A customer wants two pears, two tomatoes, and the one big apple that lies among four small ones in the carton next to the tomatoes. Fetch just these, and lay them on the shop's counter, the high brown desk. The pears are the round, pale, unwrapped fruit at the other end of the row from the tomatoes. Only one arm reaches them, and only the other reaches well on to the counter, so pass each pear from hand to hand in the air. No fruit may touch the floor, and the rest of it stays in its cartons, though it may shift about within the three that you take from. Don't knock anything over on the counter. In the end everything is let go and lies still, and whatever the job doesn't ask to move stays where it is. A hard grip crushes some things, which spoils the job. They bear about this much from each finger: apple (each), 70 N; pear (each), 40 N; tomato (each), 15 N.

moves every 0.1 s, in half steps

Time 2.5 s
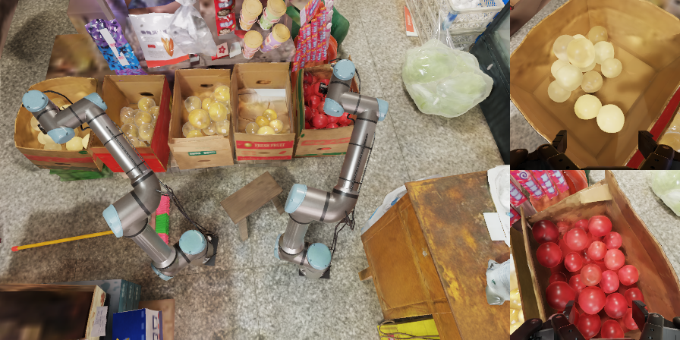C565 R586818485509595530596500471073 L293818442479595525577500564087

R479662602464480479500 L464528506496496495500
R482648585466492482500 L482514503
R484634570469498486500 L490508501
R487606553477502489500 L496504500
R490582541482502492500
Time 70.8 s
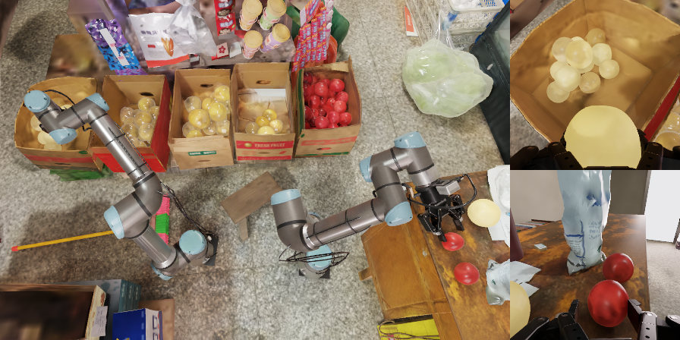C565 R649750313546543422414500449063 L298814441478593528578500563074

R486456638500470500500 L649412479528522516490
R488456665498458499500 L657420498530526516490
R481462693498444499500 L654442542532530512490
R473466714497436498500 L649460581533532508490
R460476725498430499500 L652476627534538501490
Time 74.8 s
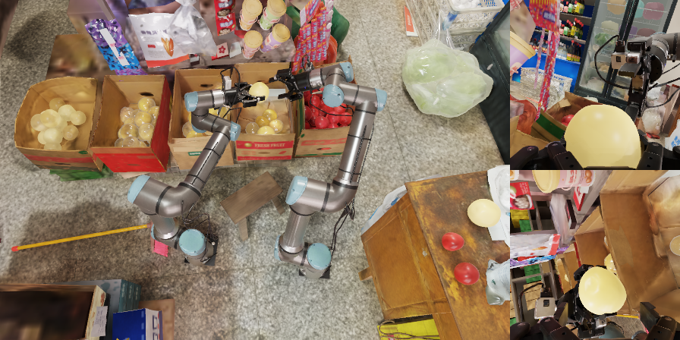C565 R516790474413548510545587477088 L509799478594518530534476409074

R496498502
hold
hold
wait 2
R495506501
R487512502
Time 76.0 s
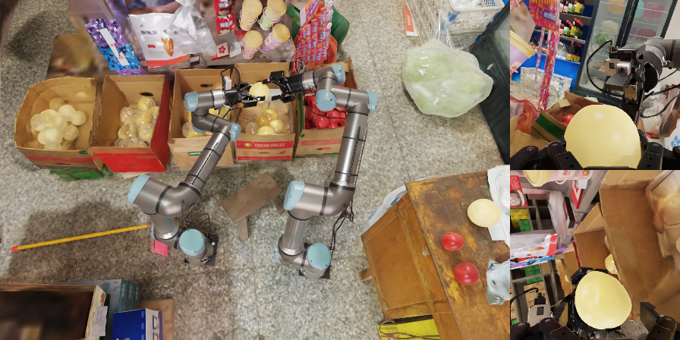C565 R509796476412547510544587476088 L509799478594518530533476409074

R429536502
R437530500
R443526501
R455520501
R462516501
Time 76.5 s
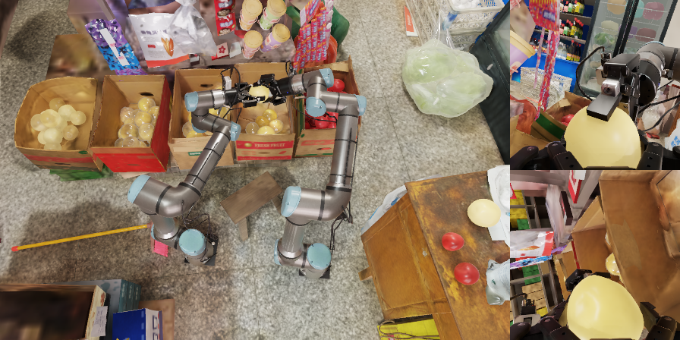C565 R500801476412547510544587476088 L509799478594518530534476409074

R475510499
R482506499
R489502498503500499460
R495498497503500499460
R497498498503498499460 L501500498500500500514
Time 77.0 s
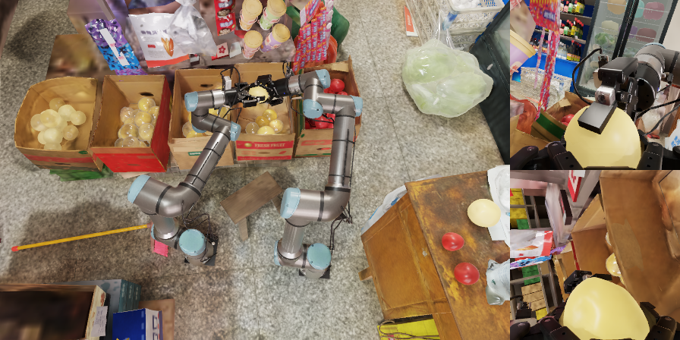C565 R497802477412547510544587477083 L509799478594518530534475409074

R498496496 L501500498500500500513
R498500496500498500468 L501498498500500500513
R498500496500500500469 L501498498500500500513
R499500497500500500469 L500498500500500500513
hold
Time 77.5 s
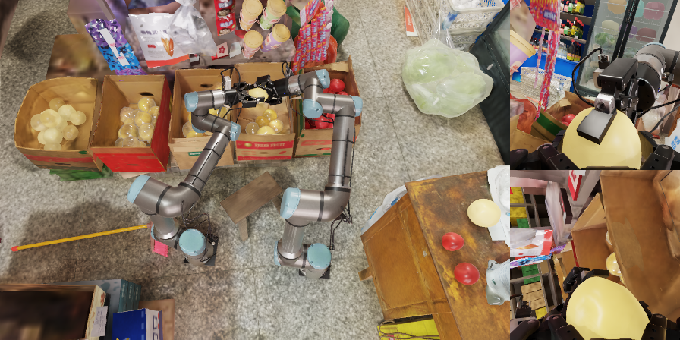C565 R497802477412547509544587477077 L509799478594518530534475409087

R501496498
R501496498
R501496498
hold
hold
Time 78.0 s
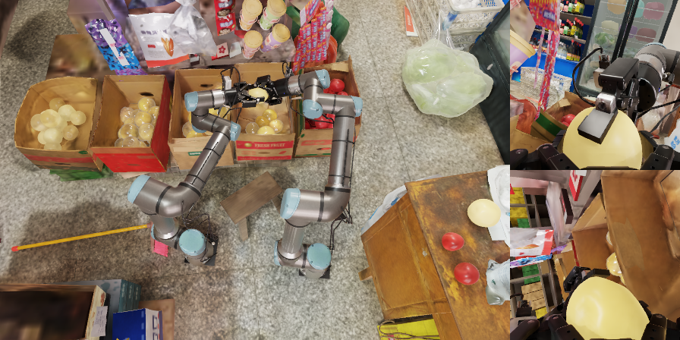C565 R497802476412547510544587477077 L509799478594518530533475409087

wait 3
R505502503 L492500498
R511504504 L482498494
R530508508499500497490 L457494486
R547512511 L434490482
R578524506499502483490 L401480474501496503500
R603534498499504469490 L377472469501494503500
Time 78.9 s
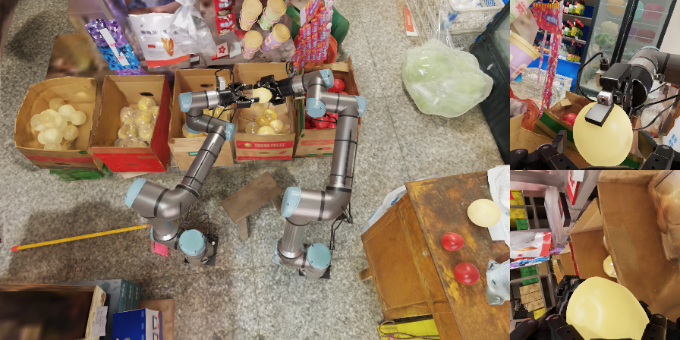C565 R502803477413549510546586477077 L501797476594518530534476409087

R633542483499510451490 L353456466498482508500
R652546471499514434490 L335444468497472512500
R681536456501524419490 L318436462495456520500
R704526449503532409490 L307430458493444528500
R723506446506540404490 L290434439489434535500
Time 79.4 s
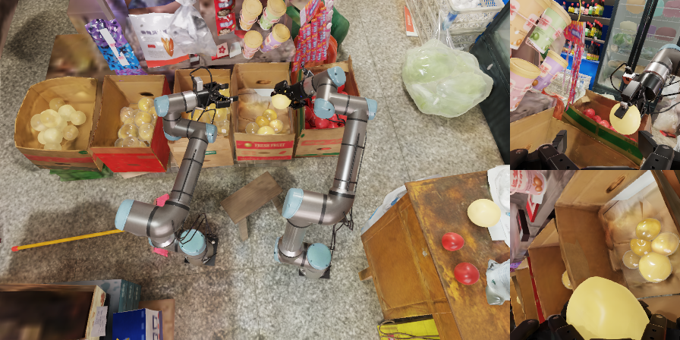C565 R526809473437576517570565472077 L476789471586526545551477417087

R734488446507546402490 L278438420488428540500
R736464442509552406490 L278450397486428543500
R736444439512554409490 L282462381486432543500
R730424434513556415490 L293476364486436543500
R723408430515558420490 L303486354487442541500
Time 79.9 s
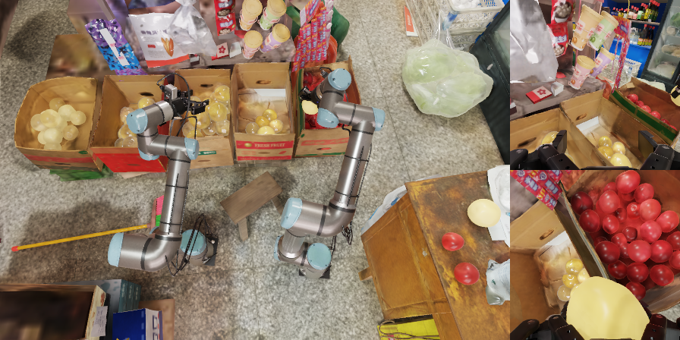C565 R561805464486594531584528453077 L444781456557545569580487442087

R713394422516558426490 L328494359488450537500
R704382414518560430490 L349500367490458533500
R691370404521560433490 L385504392492468525500
R682362396523560434490 L413504416493476519500
R669356386523560437490 L445504444495484513500
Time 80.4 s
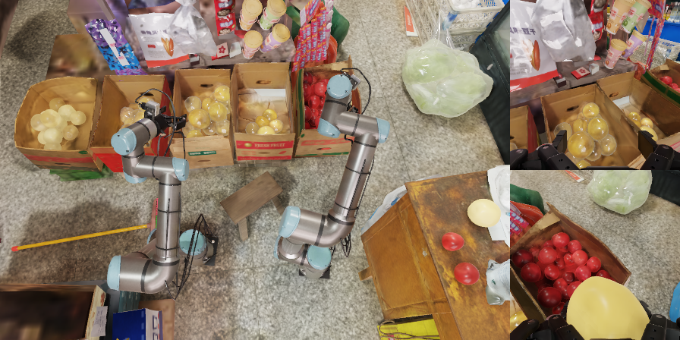C565 R591787451531588537572504430077 L423780438534556576592498461087

R660350378524560440490 L466502466496490507500
R642350373525558445490 L482502483498494503500
R628350369526556448490 L491502492
R619352361525556450490 L495502497
R614352354526554452490
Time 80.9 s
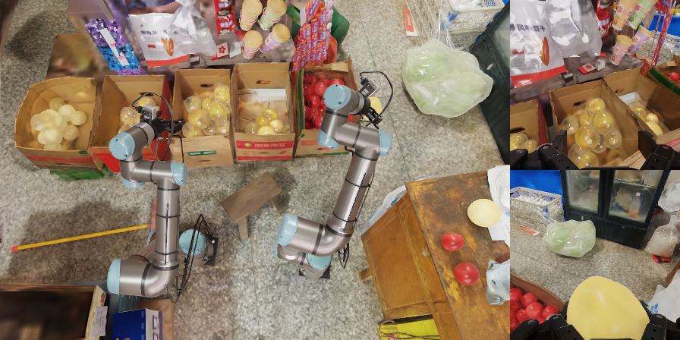C565 R613765432565569533547497412077 L420780434530557576593500464087

R619366350523554458490
R626380346521552464490
R641406348516548472490
R654426349513546478490
R662442345508542482490
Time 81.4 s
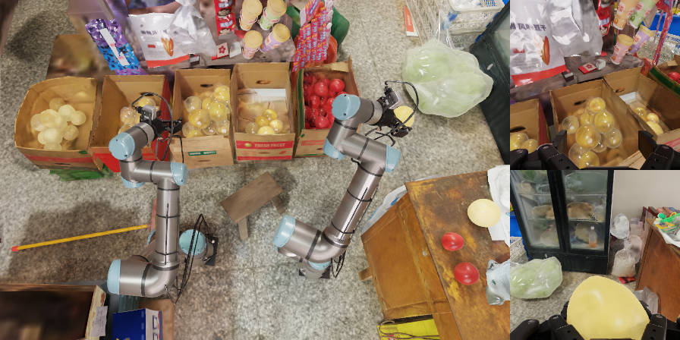C565 R631749412582554521525500403077 L420781434530557576593500464087

R666454340506540485490
R661458330502538485490
R656460323500538484490
R647470315497538485490
R640480311497540485490
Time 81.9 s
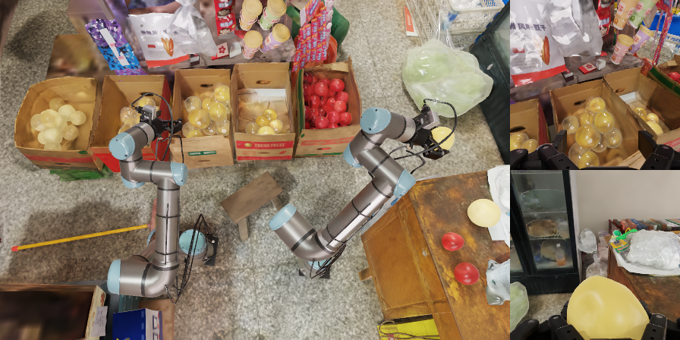C565 R655742387588547504504501400077 L420781434530557576593500464087

R632498311497540489490
R626516314495540492490
R610532333498534496490
R596542353498530499490
R577548385498524499490
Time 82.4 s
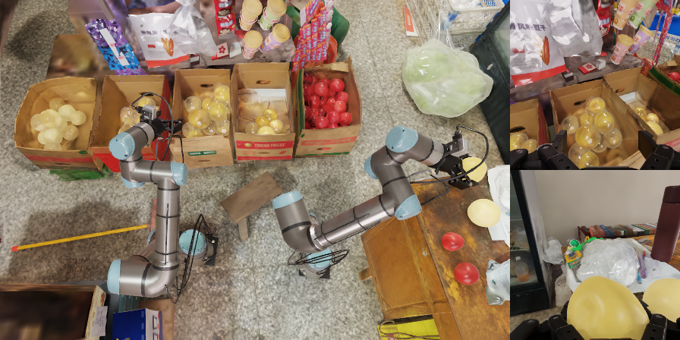C565 R676745358589542485483500401077 L420781434530557576593500464087

R564550412500518500490
R545546443500512500490
R532540465500506500490
R521530480
R513522489
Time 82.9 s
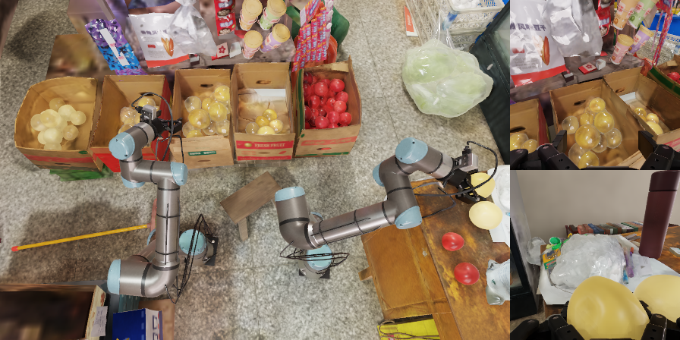C565 R682751349588542479477500403077 L420781434530557576593500464087

R508512495500500500514
R504506498500500500511
R503504499500500500511
R501502498500500500511
R500502500500500500508
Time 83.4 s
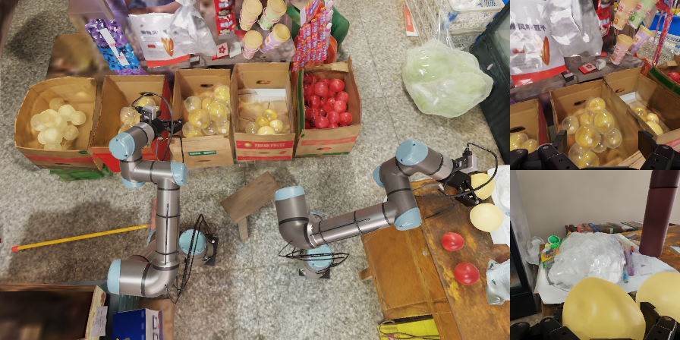C565 R683752349588542479477500403088 L420781434530557576593500464087

R500500500
hold
hold
R494494503
R486490504
R469476517
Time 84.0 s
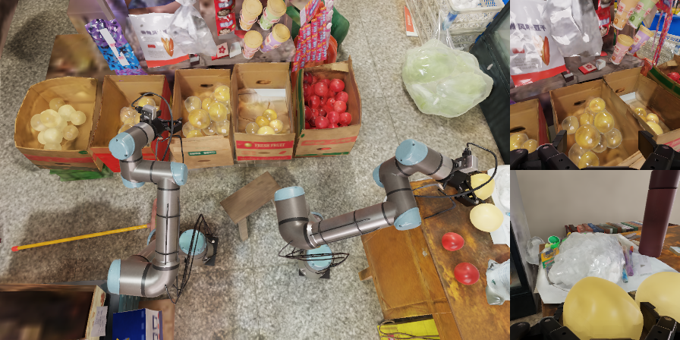C565 R682752349588542479477500403088 L420781434530557576593500464087

R453466528500496500500
R436450557500490500500
R422440581498484499500
R414442619500474500500
R406448647502468501500
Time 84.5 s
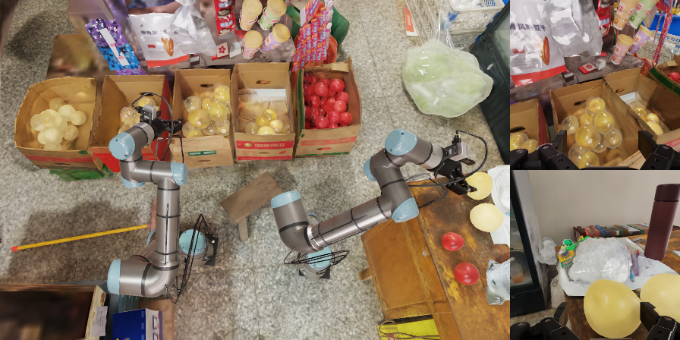C565 R673744359589542485483500401088 L420781434530557576593500464087

R399468670501462505500
R391484684502460508500
R376504690503460511500
R365518690502460513500
R350528683501462514500
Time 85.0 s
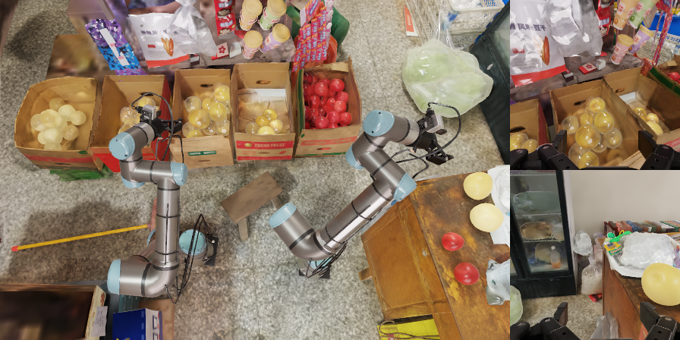C565 R658742383589545502501501400088 L420781434530557576593500464087

R337532673499462513500
R331536665495462513500
R328538658493460512500
R333548657488456512500
R339558658484452511500
